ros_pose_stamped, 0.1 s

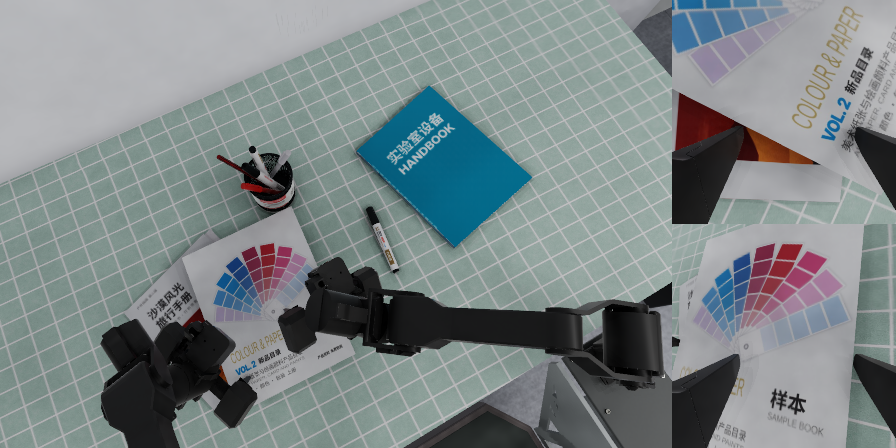R 341 116 76, 51 38 -77, 7 -91 -40, 86. L 319 291 62, 3 -36 -93, -92 -38 12, 86. Camera 230 121 908, 24 -13 -96, -49 -87 -1
right_pose: {position: {x: 0.3411, y: 0.1158, z: 0.0762}, orientation: {x: -0.941, y: 0.020, z: -0.269, w: 0.206}}
right_gripper: {position: 0.0860}
left_pose: {position: {x: 0.3191, y: 0.2907, z: 0.0621}, orientation: {x: 0.824, y: -0.536, z: 0.116, w: 0.146}}
left_gripper: {position: 0.0860}

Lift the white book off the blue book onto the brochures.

right_pose: {position: {x: 0.3385, y: 0.1406, z: 0.0861}, orientation: {x: -0.935, y: 0.021, z: -0.273, w: 0.225}}
left_pose: {position: {x: 0.3218, y: 0.2965, z: 0.0632}, orientation: {x: 0.812, y: -0.549, z: 0.121, w: 0.156}}
left_gripper: {position: 0.0858}
